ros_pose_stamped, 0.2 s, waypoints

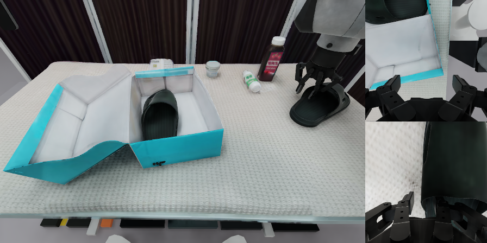R 575 -465 43, 0 0 -100, -82 -58 0, 32. L 325 244 308, -4 -2 -100, -100 0 4, 85. Camera 81 -21 381, 71 -1 -70, -1 -100 0
right_pose: {position: {x: 0.5746, y: -0.4646, z: 0.0435}, orientation: {x: 0.888, y: -0.459, z: 0.002, w: 0.001}}
right_gripper: {position: 0.0321}
left_pose: {position: {x: 0.3249, y: 0.2443, z: 0.3081}, orientation: {x: 0.706, y: -0.708, z: -0.006, w: 0.019}}
left_gripper: {position: 0.0849}

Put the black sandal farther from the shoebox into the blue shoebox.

right_pose: {position: {x: 0.5742, y: -0.4645, z: 0.0441}, orientation: {x: 0.889, y: -0.459, z: -0.002, w: 0.003}}
right_gripper: {position: 0.0000}
